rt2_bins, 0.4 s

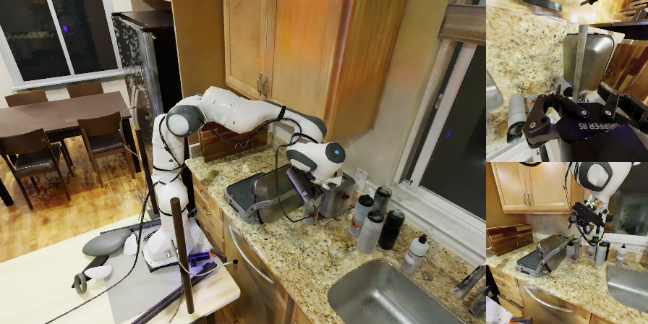R 477 -249 353, 20 54 -82, -6 84 54, 84. Camera -223 -925 1085, 44 72 -54, 85 -52 0

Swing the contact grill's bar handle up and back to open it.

0 128 127 129 127 129 128 0
